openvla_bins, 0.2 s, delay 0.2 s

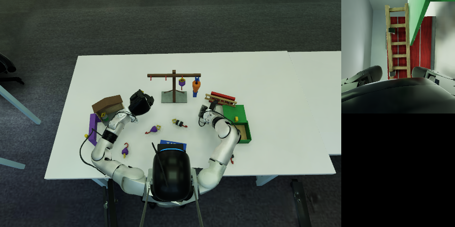R 237 -49 1074, 55 -74 39, 1 47 88, 44, tips -30 60 130, -31 111 124, -56 44 53. L -141 -84 975, -12 -55 83, 99 -14 4, 27, tips 23 66 122, 29 104 124, 53 41 49. Camera 995, -2 -48 -88

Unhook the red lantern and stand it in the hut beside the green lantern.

128 128 128 128 128 128 129 128 128 128 128 128 128 128 128 128 120 136 132 130 123 120 34 128 128 128 128 128 128 128 128 128
